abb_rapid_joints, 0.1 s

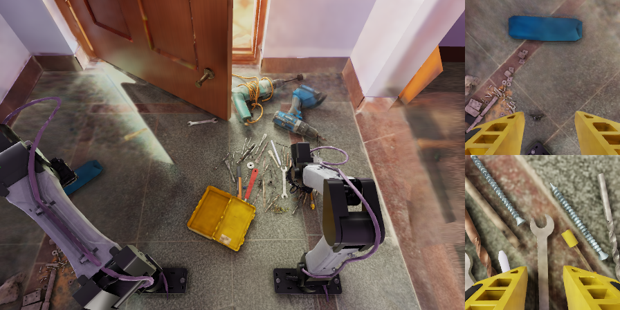R joints 3 97 46 -18 15 34, 337 -259 13, 35 -24 -90, -57 -82 0, 31. L joints 48 74 92 -81 0 0, 180 430 296, 31 34 -89, 74 -67 0, 46. Camera -93 8 873, 53 -1 -85, 0 -100 2
T_ROB_R: MoveAbsJ [2.5,97.0,46.1,-18.4,15.0,34.2], vmax, fine, tool0;
T_ROB_R: g_MoveTo 30.6;
T_ROB_L: MoveAbsJ [48.3,73.6,92.2,-81.1,0.1,0.2], vmax, fine, tool0;
T_ROB_L: g_MoveTo 45.8;

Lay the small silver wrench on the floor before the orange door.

T_ROB_R: MoveAbsJ [2.8,96.9,46.5,-19.2,15.4,34.3], vmax, fine, tool0;
T_ROB_R: g_MoveTo 0.0;
T_ROB_L: g_MoveTo 46.4;
